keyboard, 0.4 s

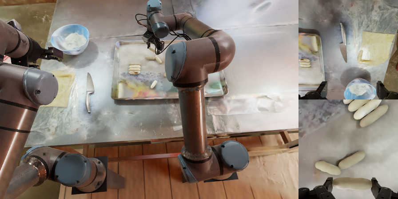R 16 871 825, 0 100 0, -79 0 61, 71. L -390 522 450, -6 89 45, -100 -3 -7, 87. Camera 927, -1 88 47, 100 1 0

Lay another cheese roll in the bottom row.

R> a67 f11 s21 q23 x39
